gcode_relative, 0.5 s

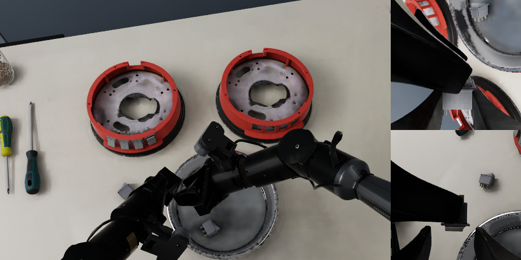R 219 13 168, 0 83 -56, 72 -39 -57, 40. L 229 39 178, 61 -51 -61, -34 52 -78, 26. Camera 14 -12 852, 43 -1 -90, -12 -99 -4

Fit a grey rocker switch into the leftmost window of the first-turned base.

T1 G91 G1 X0.2 Y0.0 Z-0.7 A-0.1 B0.1 C-0.1 S0.0
T2 G91 G1 X0.0 Y0.0 Z0.0 A0.0 B0.0 C0.0 S0.0
